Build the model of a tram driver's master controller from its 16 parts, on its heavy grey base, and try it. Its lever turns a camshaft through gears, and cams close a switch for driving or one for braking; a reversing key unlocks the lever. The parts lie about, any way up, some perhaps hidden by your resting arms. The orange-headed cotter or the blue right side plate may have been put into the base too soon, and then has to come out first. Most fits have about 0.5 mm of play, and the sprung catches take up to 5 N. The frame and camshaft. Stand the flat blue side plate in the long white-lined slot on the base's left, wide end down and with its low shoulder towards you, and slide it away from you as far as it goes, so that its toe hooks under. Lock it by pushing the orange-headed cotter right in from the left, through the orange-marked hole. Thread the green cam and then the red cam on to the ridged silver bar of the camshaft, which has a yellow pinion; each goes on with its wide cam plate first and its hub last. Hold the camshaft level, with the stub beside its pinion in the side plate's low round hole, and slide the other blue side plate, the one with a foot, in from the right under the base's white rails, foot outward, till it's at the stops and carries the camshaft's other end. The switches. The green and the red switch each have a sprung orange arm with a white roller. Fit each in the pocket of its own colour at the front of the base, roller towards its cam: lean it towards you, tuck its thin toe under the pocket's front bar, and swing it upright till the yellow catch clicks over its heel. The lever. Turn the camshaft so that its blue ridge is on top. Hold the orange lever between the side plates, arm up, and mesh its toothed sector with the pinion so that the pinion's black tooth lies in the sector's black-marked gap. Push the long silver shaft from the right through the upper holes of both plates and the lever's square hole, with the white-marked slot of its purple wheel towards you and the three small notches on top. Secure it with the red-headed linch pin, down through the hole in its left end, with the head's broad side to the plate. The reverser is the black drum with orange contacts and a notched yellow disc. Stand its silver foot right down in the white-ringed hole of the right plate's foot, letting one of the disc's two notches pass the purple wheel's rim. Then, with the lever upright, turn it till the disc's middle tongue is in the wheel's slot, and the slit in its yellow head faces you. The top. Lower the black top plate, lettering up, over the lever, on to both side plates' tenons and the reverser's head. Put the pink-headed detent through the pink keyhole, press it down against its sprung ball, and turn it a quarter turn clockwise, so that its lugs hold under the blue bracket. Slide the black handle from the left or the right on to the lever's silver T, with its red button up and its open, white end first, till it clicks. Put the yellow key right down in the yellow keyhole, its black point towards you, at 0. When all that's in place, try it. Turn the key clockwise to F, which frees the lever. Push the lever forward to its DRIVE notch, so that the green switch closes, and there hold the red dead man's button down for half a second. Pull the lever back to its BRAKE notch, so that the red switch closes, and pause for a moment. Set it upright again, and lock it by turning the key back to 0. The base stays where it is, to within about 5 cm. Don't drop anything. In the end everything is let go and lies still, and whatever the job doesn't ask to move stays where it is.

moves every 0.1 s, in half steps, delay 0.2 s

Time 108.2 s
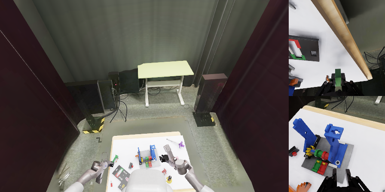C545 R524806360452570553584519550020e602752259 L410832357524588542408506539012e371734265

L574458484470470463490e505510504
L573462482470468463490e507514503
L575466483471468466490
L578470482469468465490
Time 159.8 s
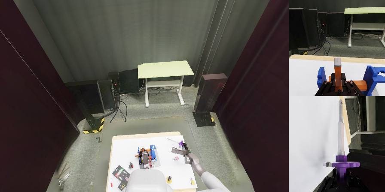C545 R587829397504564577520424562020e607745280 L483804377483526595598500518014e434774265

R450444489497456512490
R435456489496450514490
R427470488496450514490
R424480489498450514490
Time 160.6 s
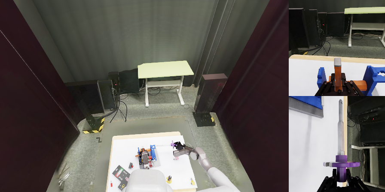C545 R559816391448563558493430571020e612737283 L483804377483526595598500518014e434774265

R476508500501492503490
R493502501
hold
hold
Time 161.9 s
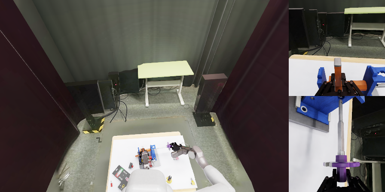C545 R551818389439562550487430571020e608741287 L483804377483526595598500518014e434774265

R476498496
R478500495
R480502496
R485502495
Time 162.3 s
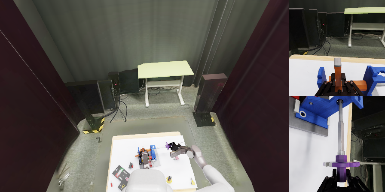C545 R547818389439562549487431571020e608741288 L483804377483526595598500518014e434774265

R483502495
R483502495
R485500495
R491500496
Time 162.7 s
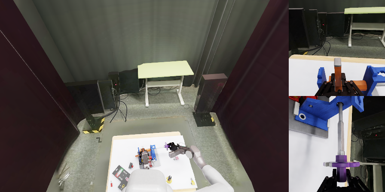C545 R545818389439562549487431571020e607742288 L483804377483526595598500518014e434774265

R494502498
R494502498
R494500498
R496500498
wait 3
R488500497
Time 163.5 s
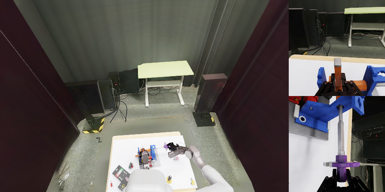C545 R543818389438562549487431571020e607742288 L483804377483526595598500518014e434774265

R476500494
R466500492
R466500492
R467500495
R467500495
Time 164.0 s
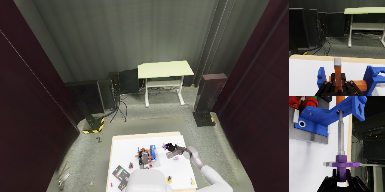C545 R539818388438562549487431571020e606743287 L483804377483526595598500518014e434774265

R470500494
R473500493
R480500496
R482498496
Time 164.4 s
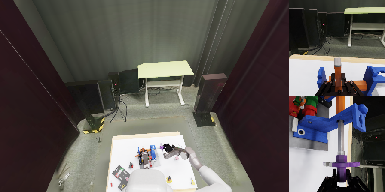C545 R533818387438562549487431571020e605744288 L483804377483526595598500518014e434774265

R484500497
R487500499
R488500497
R486500496
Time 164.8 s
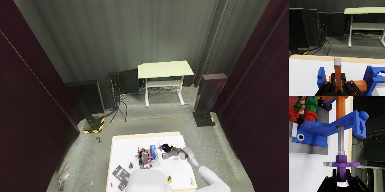C545 R530818386438562549487431571020e605745288 L483804377483526595598500518014e434774265

R488500497
R494500499
hold
hold
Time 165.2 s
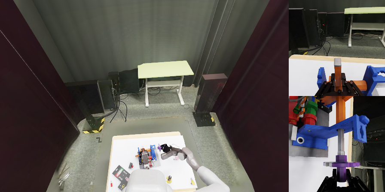C545 R528818386438562549487431571020e604746288 L483804377483526595598500518014e434774265

hold
R486500496
R474500495
R466498494
R470498494
R476498496
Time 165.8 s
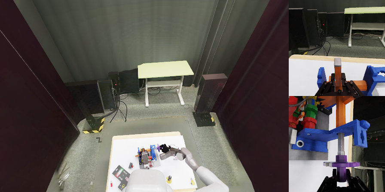C545 R524818385438562549487431571020e603747288 L483804377483526595598500518014e434774265

R480500496
R482500496
R484500497
R490500498
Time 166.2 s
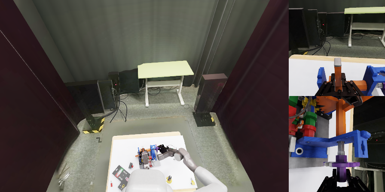C545 R520818384438562549487431571020e602748289 L483804377483526595598500518014e434774265

R490500498
R488500497
R487500499
R494500499
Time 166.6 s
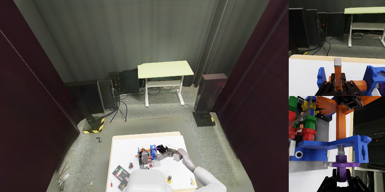C545 R518818384438562549487431571020e601749289 L483804377483526595598500518014e434774265

hold
hold
hold
L500500500501500498514
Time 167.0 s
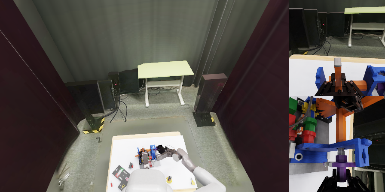C545 R517818384438562549487431571020e601749289 L483804376483526595598500518013e434774265

L500500500501500498511
L498500499500500500509
hold
hold
hold
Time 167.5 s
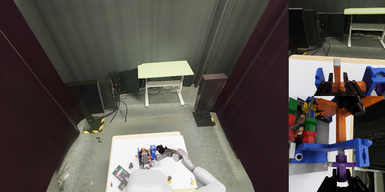C545 R516818384438562549487431571020e600749289 L483803377483525595598499518023e434774265

hold
R494498499
R487498499
R484498497
R484498497
R482498496
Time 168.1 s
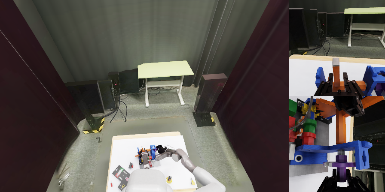C545 R515818383439562549487431571020e600749289 L483804376483525595598500518023e434774265

R484498497
R488498497
R490498498
R492498499
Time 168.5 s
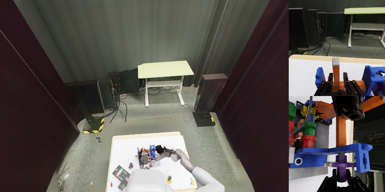C545 R514818383439562549487431571020e599750289 L483804376483525595598500518023e434774265

hold
hold
hold
hold
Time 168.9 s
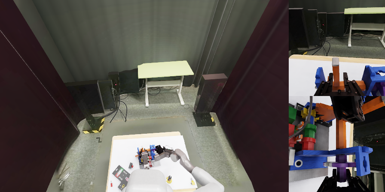C545 R512818383438562549487431571020e599750289 L483804376483525595598500518023e434774265

R500500500500500500514
R500500500500500500512
R500500500500500500510
hold
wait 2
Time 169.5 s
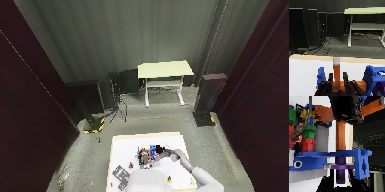C545 R512818383438562549487431571031e599750289 L483804376483525595598500518023e434774265

hold
R511494494 L504496486
R521486487 L506492472
R517488490e516488489 L508494477e492500492
R509498495e507496494 L506498492e489500510
R515488487 L507490479
R516488487e516488489 L508486482e491500500
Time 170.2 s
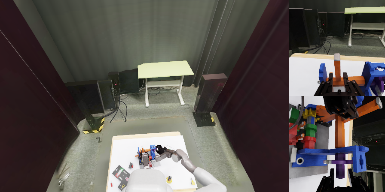C545 R514816382438561549487431571031e602748288 L483803373482526595598500518023e433774263

R511494494e509494495 L507496488e490498509
Re501500498 Le487498520
Re500500500 L503494503e486498527
R516488489 L508486482
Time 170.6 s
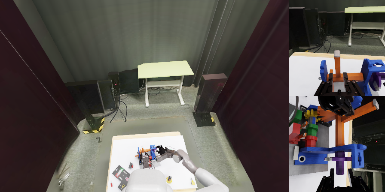C545 R516814380438561549487431571031e604747287 L484803370482526595598500518023e431774264

R531466483496504500500 L500482476500504504500
R540450483491508500500 L488488477497508507500
R534430497479512504500 L455486487494520519500e432490466
R526418509471516507500 L437484490492530529500e397478462
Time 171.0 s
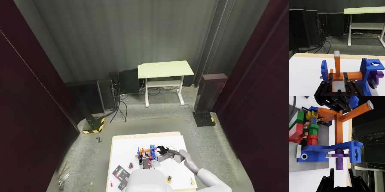C545 R519809378439562548489433573031e607744285 L484800367484526595599502516023e426773265

R518420514472516510500 L414488482491534535500
R511438505473512512500 L418486478491540540500
R507474499481506509500 L418492473490542544500
R506500502489504506500 L423494471490544544500
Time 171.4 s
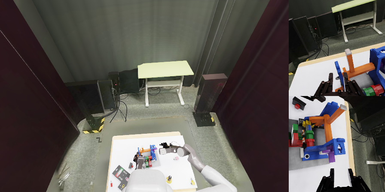C545 R524796377439569540501450587031e611738285 L472798364500529596597524493023e406767260

R503510499494502504500 L427498468488546543500
L426500465490546544500
L426502465491544546500
L428508464489544545500
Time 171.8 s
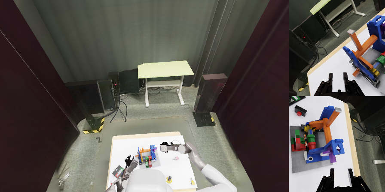C545 R525795377438569537505457590031e611738286 L457798358520540589578549461023e380747260

L428510464489544545500
L426510464489544545500
L429512463489544545505
L432514462490544544505
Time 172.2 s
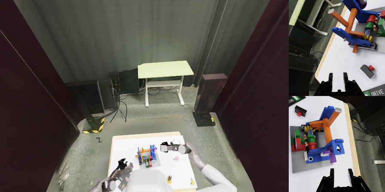C545 R525795377437569537505457590031e611738286 L444800350532556577541565436023e366723260

L434516461490542544500
L435518459490542544500
L439520460490542544500
L441522461490544544500
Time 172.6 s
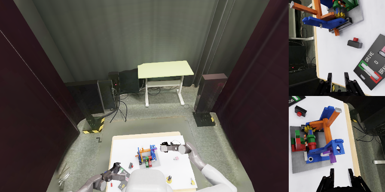C545 R525795377437569537505457590031e611738286 L432805341535572560495565424028e363706258

L446524459490544544500
L448526458490542544500
L456530455489542541500
L461534450489544541500
